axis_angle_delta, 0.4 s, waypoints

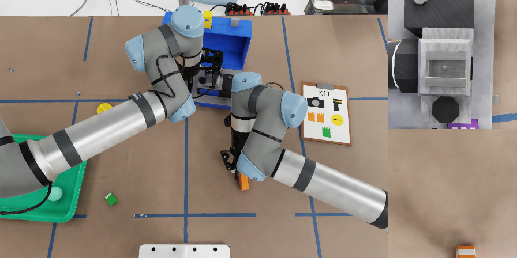R 328 -180 26, -64 -7 -76, 11 -99 0, 45. L 625 -7 60, 0 0 -100, -99 14 0, 58. Camera 186 -24 821, 35 0 -94, 0 -100 0

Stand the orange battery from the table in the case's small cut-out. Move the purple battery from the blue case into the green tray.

right position: 0.0 0.0 0.0; gripper: 4.5
left position: -0.2 -0.1 -0.4; rotation: 0.69 0.72 -0.12 0.1; gripper: 5.8
